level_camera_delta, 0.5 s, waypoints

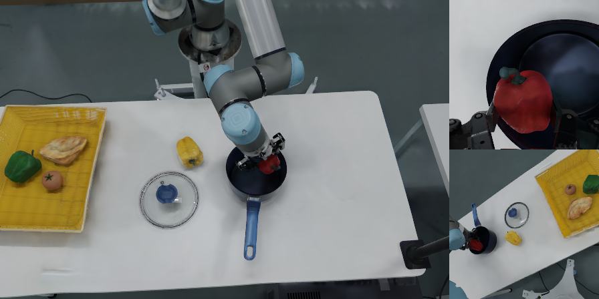R 109 916 416, 28 95 14, -84 31 -45, 58. Camera 1011, -1 90 44, 100 1 0

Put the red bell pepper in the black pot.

R500538500500500500460
